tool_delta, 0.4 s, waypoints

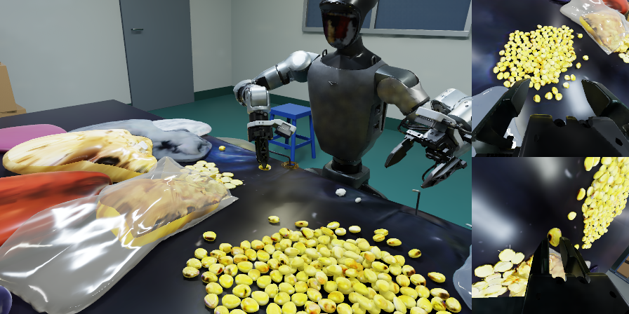R 68 345 782, 8 88 -46, 1 -47 -88, 14. L 326 274 583, -76 59 -27, -37 -5 93, 82. Camera 438, 0 38 92, 100 0 0

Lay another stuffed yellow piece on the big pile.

R500559539481506556498 L500500500
